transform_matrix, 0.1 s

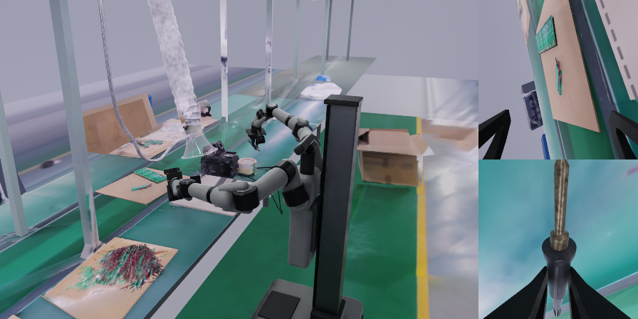R 479 -539 83, 15 -21 -96, 77 64 -2, 17. L 588 170 98, 72 -59 -37, -29 23 -93, 89. Base. Camera -374 1592 830, 38 -86 -34, -91 -41 0
right matrix: -0.619 0.770 0.152 0.479 0.740 0.637 -0.214 -0.539 -0.262 -0.020 -0.965 0.083; gripper: 0.017
left matrix: -0.637 -0.287 0.716 0.588 -0.771 0.231 -0.593 0.170 0.005 -0.930 -0.369 0.098; gripper: 0.089
base: 0.000 0.000 0.000

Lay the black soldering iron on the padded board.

right matrix: -0.598 0.783 0.172 0.462 0.751 0.623 -0.221 -0.536 -0.281 -0.003 -0.960 0.106; gripper: 0.000
left matrix: -0.634 -0.286 0.719 0.575 -0.774 0.232 -0.590 0.178 0.002 -0.930 -0.368 0.104; gripper: 0.090
base: 0.000 0.000 0.002
